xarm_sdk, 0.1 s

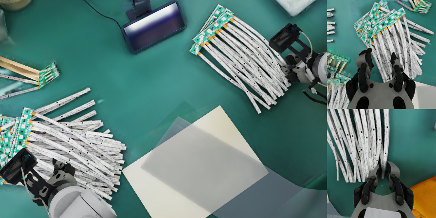R 374 -448 19, 46 5 -89, 13 -99 1, 16. L 479 196 88, 64 18 -75, 25 -97 -2, 50. Camera 254 28 1018, 20 -14 -97, -57 -82 0
right.set_servo_cartesian([374.4, -447.5, 18.7, 179.3, -27.6, 7.7])
right.set_gripper_position(116)
left.set_servo_cartesian([479.4, 195.6, 88.1, -178.5, -41.8, 13.2])
left.set_gripper_position(351)

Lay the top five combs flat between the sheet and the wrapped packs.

right.set_servo_cartesian([374.1, -447.6, 15.7, 179.4, -27.1, 7.2])
right.set_gripper_position(218)
left.set_servo_cartesian([480.2, 195.2, 88.2, -178.2, -41.7, 13.1])
left.set_gripper_position(342)
